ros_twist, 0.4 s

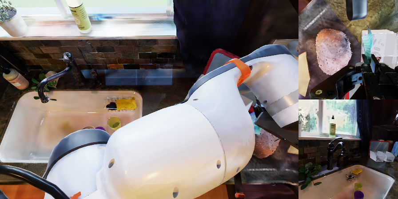R 418 -525 294, 8 -8 -99, 52 85 -2, 9. Camera 165 -171 850, 47 7 -88, 13 -99 -1

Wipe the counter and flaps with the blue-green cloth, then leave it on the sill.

twist: {linear: {x: 0.094, y: 0.017, z: -0.049}, angular: {x: 0.02, y: -0.01, z: 0.10}}
gripper: {position: 0.000}
